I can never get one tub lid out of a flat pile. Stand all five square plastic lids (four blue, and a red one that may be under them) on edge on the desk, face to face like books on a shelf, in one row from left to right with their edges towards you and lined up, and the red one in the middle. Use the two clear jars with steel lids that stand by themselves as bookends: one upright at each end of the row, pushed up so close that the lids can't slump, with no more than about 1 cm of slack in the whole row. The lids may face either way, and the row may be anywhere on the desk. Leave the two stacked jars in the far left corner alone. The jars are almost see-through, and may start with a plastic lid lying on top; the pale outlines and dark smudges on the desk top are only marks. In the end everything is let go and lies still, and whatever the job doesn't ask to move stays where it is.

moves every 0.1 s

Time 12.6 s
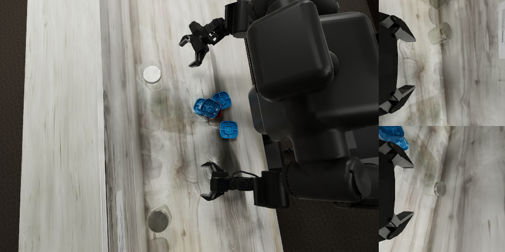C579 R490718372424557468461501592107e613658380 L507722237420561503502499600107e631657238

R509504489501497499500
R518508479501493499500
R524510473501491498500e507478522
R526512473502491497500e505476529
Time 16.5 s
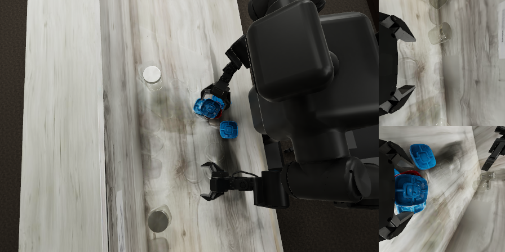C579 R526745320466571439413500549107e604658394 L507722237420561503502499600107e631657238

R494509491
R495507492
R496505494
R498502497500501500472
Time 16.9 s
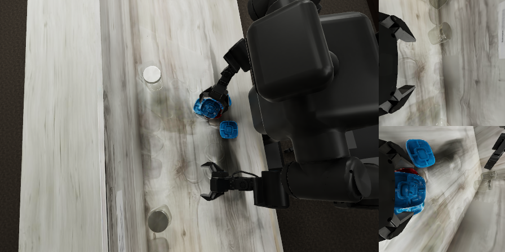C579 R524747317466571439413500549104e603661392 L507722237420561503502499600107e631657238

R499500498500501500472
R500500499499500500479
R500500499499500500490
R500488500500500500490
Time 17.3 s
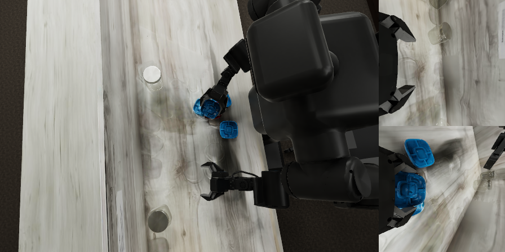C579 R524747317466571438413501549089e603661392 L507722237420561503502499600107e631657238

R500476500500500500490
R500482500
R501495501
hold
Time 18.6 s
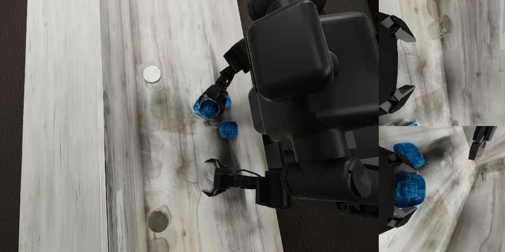C579 R521739314463571440421510561089e606661386 L511724243420560511513499599107e632654232

R484486488493517491490 L522514524500515499500
R484489489493516491490e500510478 L522514524500515499500
R483493488493515490490e494513481 L520513523500515500500
R483496488493514489490 L520513522500515499500
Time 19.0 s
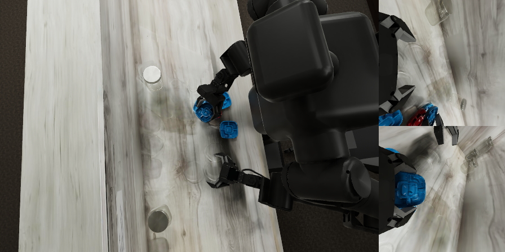C579 R517737310461571442437526573089e607665378 L518728251424559526531499595107e632650223

R482497487493515489490 L519512521500514499500
R482499488493515489490e489516473 L518510521500514500500
R482500487493514488490e484516477 L517510520500515500500
R482503490494513487490 L516510519500515500500
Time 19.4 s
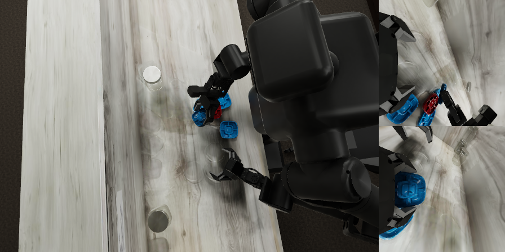C579 R511737304464573443463545581089e603671366 L526733260432560543552499585107e630649216

R482502488494513487490 L515509518500514500500
R483502488494513487490 L515508518501514500500
R483503490494512487490 L514507517501515500500
R484504491495512487490 L513508516500515500500
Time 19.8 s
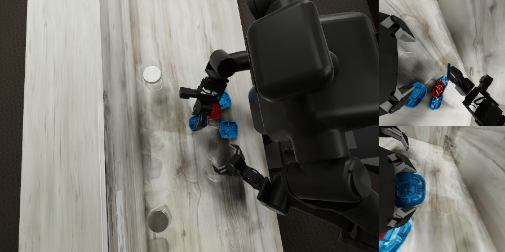C579 R506738299468575442489558581089e594677361 L532736268442559556569498573107e626650210

R485504492495512486490e475512503 L512507515500515501500
R486503491495512486490e476511503 L511506515500515501500
R487504493496511486490 L511506513500514500500
R488503491495511485490 L510505513500514501500
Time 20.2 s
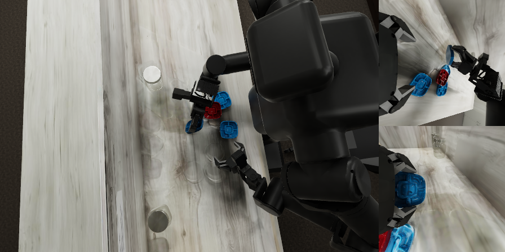C579 R502740296475577441516563576089e586681361 L537739274455559567582498557107e621652205

R488502490495512485490e481507499 L510505512500515501500
R489502491495511485490e482506502 L510504511500515500500
R493502490496510485490 L508504510500515501500
R492502491496510485490 L508504510500515501500
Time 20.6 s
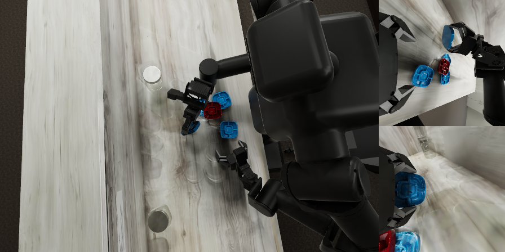C579 R498741293483578440543561567089e580683360 L542740279470558576593498538107e616655202

R493500489495511484490e486504499 L507504509500514501500
R493501491496511484490e486504501 L506503509500513501500
R495501491497510485490 L506503508500512501500
R495500491497510485490 L506503507500512501500
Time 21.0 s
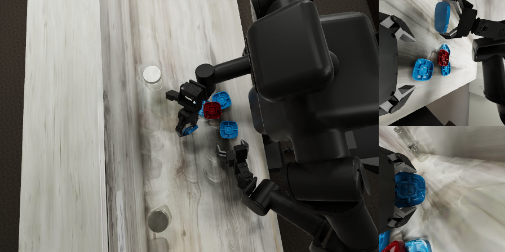C579 R496741290491578437567551554089e576684359 L545742282484558580598499520107e610658200

R495499490496510484490e488503499 L505503506500511501500
R496500491497510484490e488503501 L504503506500510501500
R497501493498510484490 L504503505500509500500
R497501493497510484490 L503502504500508500500
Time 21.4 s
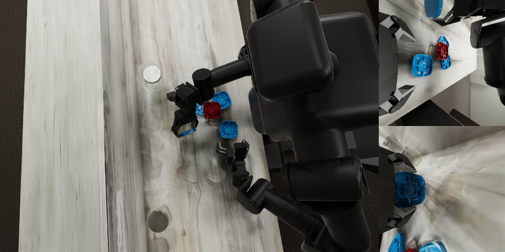C579 R495742288500576435585535540089e572685358 L547743285495557582600499506107e606661199

R497500492497511484490e489502500 L502502503500507501500
R498501493498510485490e489502501 L503502503500506501500
R499501493499509485490 L503502503500504500500
R499502494499510484490 L502501502500503500500
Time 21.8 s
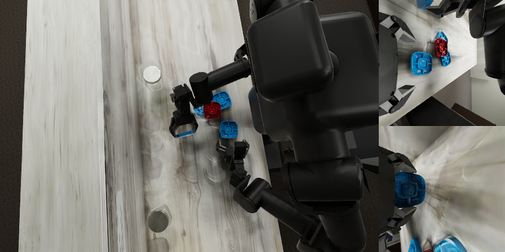C579 R494743286506574433595517526089e569686357 L548743286500557582600500500107e604662199

R499501492498510485490e489501499 L501500502
R500502494498509486490e489501502 L501500502500502500500
R500501497499504493490
hold
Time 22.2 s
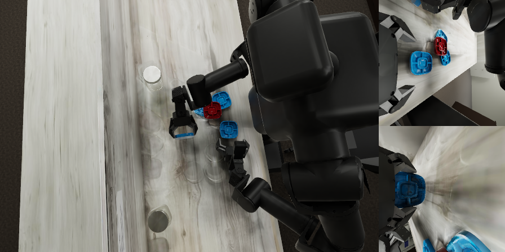C579 R494743284510570430599500514089e565686357 L549743286502557582600500497107e603663200

hold
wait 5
R500504495 L499508512
R501508490 L499515523
R502509489 L498516530
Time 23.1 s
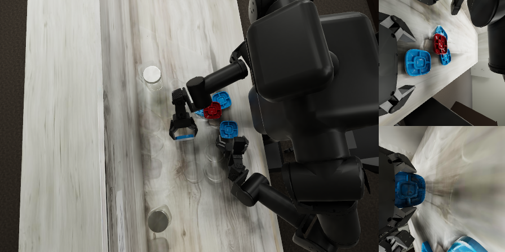C579 R494746282511570430599500515089e564686357 L549748292503558582600499496107e603667204

R502508490e488501512 L497517530
R500506494e486501518 L497513523
R500505501 L497510517
R500502501 L498507509
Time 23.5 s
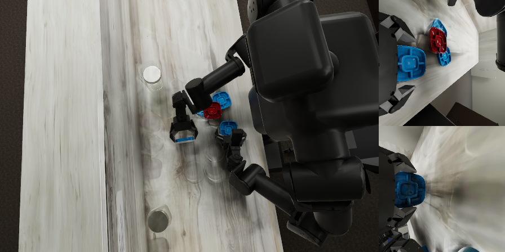C579 R495748280511570430599500515089e561686361 L549753301503557582600499497107e601672210

Re491499513 L498504506
R500501500500500500519e488499517 L499502503500499501471
R499501502501499501519 L499500502500499501471
R498493506501500501515 L500499501500500500479
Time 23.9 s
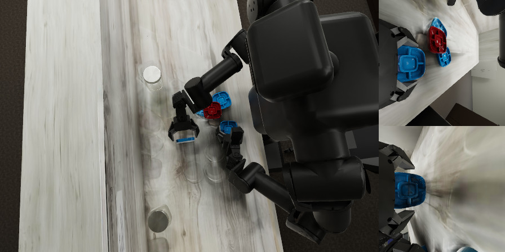C579 R495747280511570430599500515105e558686365 L549754302502558582600500497090e601673212

R498488511500500500505 L500500500500500500490
R498490511e492497521 L500500500500500500490
R498486508e491497522 L500488500500500500490
R498478506 L499476500
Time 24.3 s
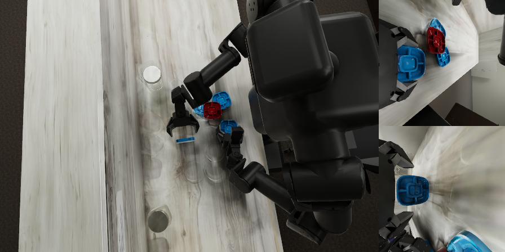C579 R494742284511570430599499515107e556685371 L548751302502558582600500497090e602672211

R499483501 L500482499
R500495500 L501494499
hold
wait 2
R503494507502501500500 L497499496502495498490
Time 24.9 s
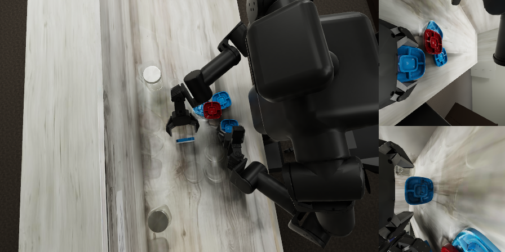C579 R494739284511571430599500515107e557685372 L548747302502557582600499498090e603670210

R505488513503501501500 L494498494504491496490
R512491518502501501500 L495497487506487494490
R517497522503502501500e515494524 L496495483508485493490
R520501523503502500500e516492524 L501495478508484492490
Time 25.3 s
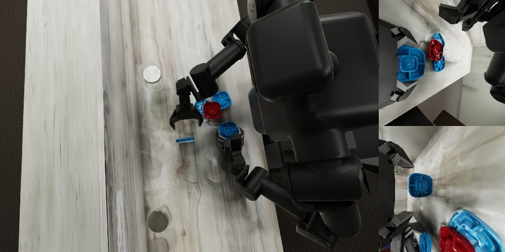C579 R499736292508574433599501513107e562683379 L545745297490548587598490517090e607668209

R521501521503500500500 L504494476508484491490
R520503520503501500500 L507494475508485490490
R518504520503501501500 L507494474508486489490
R518504519503501500500 L507494474508486489490
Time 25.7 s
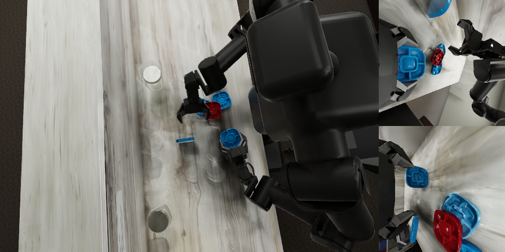C579 R507737299507576436599501512107e569680386 L546741287477539589589472535090e613662207

R517503519503501500500 L507493474508487489490
R516502518503501501500 L507493476508487488490
R516502518503501501500 L505493476509487488490
R515502517503502500500 L504494478509488488490
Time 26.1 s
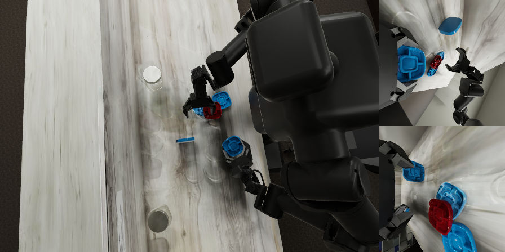C579 R513737306505579439599501511107e575676391 L548737277466532588575452546090e618657206

R514502517503502500500 L503496479509489488490
R513501515503501500500 L501496481509489487490
R513501515504501500500e515492506 L499496482509489486490
R512500514504501500500e515492504 L496495484509490486490
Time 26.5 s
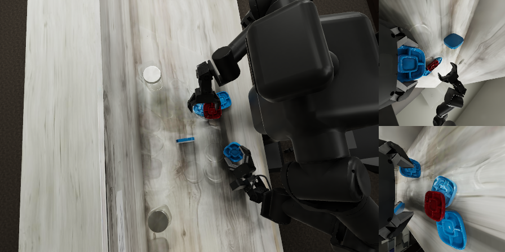C579 R518738312504582443600501509107e580673395 L547735270457527586555432549090e620653205

R512499513503501500500 L494496485509490486490
R510499512504501500500 L492497487508491487490
R510500512505502500500 L491498489508491486490
R510499510504501500500 L487498491508491485490
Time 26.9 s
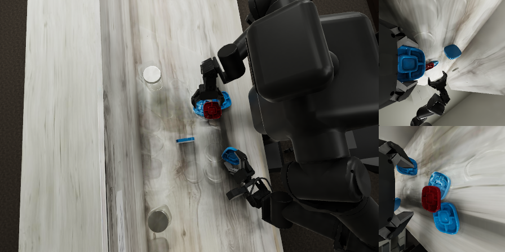C579 R522737317503585448600501507107e584670397 L543734265450526583531416545090e620651203

R511499509504501500500 L486499492508492485490
R509499509504501500500 L483499493508492485490
R509499507503500499500 L481500494508492485490
R508499507503500499500 L479500496507493485490
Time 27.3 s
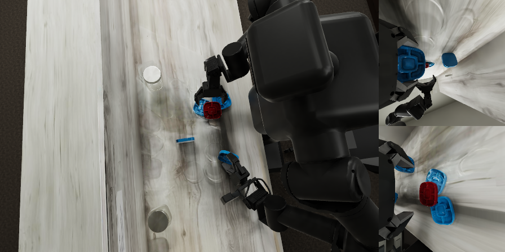C579 R525737321503588452600500506107e586668399 L537734263447528580504407536090e618652202

R507500506503501500500 L478501497507494485490
R507500505503501500500 L476500499506494485490
R506500505 L475502499506493484490
R505499504502500500500 L475501500506493484490
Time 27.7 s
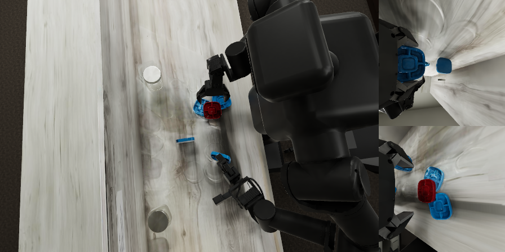C579 R527737323502589455600500505107e587667399 L530735262447533578481405527090e615656201

R504500504 L474502501505494484490
R504500502 L474502502505494484490
R503500503501500499500 L473503503504494484490
R501499502 L474503504504494483490
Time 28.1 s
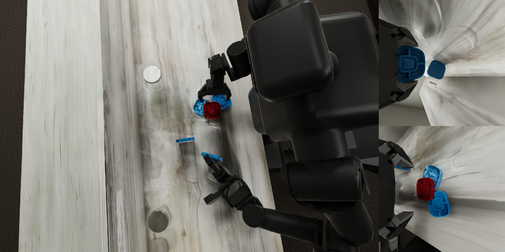C579 R529737324503590457600499505107e588666400 L519736263450542575452414516090e609662203

R500499501 L475502506504494483490
L476503506503494483490
L476504506503494482490
L477504507502494482490
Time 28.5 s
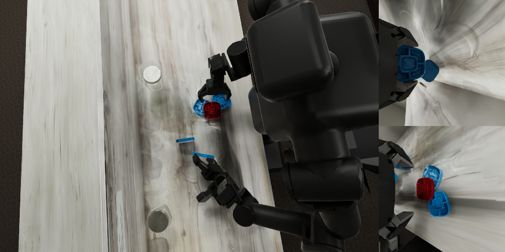C579 R529737325503590457600499505107e588666400 L510738265456553573428430507090e604668206

L478503508501494483490
L480501509501494483490
L481501509500494482490
L482502509499494482490
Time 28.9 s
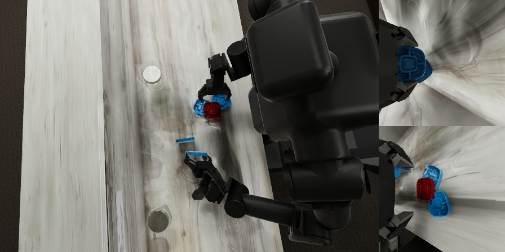C579 R529737325503590457600499505107e588666400 L503741267466564569412453501090e599673211

L483501509500494484490
L489499507500497491490
L491499506499497491490
L492502505498496487490
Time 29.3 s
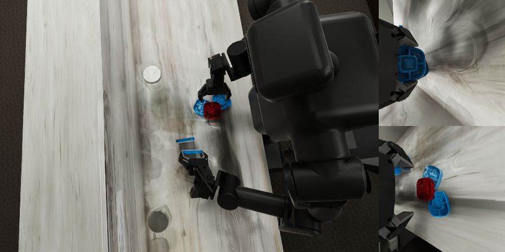C579 R529737325503590457600500505107e588666400 L500742269475571565404471496090e595678216

L491500507499496490490
L492500506498496491490
L495502505497496489490
L494500507498496489490
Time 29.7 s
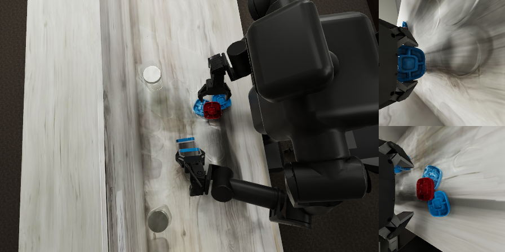C579 R529737325503590457600500505107e588666400 L498743271483577561401487490090e590681221

L494501506497496488490
L495502506496495487490
L496500506497497492490e482502494
L497498505e490498488
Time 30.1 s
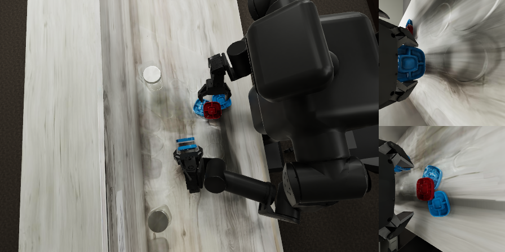C579 R529737325503590457600500505107e588666400 L497744273492582557401500485090e584683224

hold
hold
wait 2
R500512493 L499505506
R500524487 L498509511
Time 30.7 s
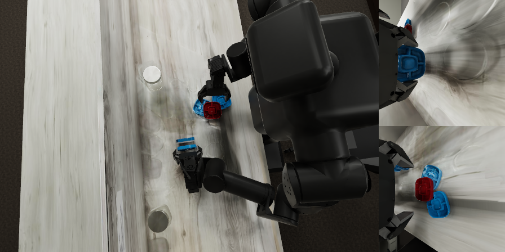C579 R529740323502591458600500505107e587667399 L496745273492582556401500486090e582683222

R500529483 L497510513
R499529483 L497510512e491500497
R500523487 L498507508e492499493
R500517490 L500505501
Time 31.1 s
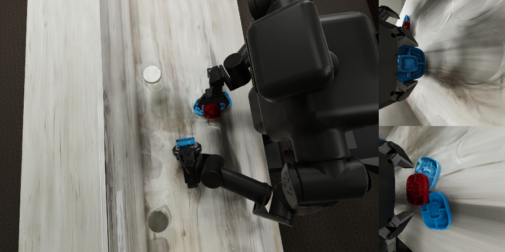C579 R529750318503591458600500505107e586671393 L496748277492582557401500486090e580683222

R500510493 L500502499
R500506495 L500501500
R500503497500500500472 L500501500501500500518
R500501498500500500472e503501495 L500501500501500500518
